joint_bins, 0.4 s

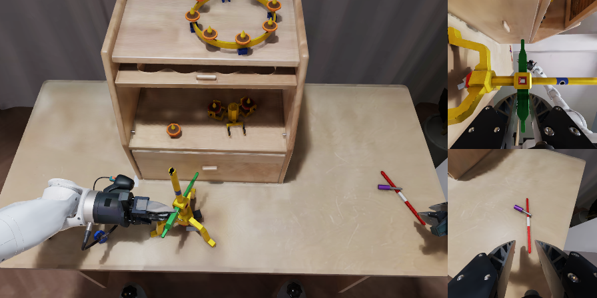R joints -1 -4 -34 -70 64 11 38, 396 -539 63, 47 23 -85, 44 -90 1, 35. L joints 34 -44 11 -64 -109 45 -70, 370 72 131, -8 -100 -1, 1 -1 100, 20. Camera 94 -45 861, 52 -1 -85, -1 -100 0

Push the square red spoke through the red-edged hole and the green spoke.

127 124 127 137 128 131 130 105 128 128 128 128 128 128 128 0
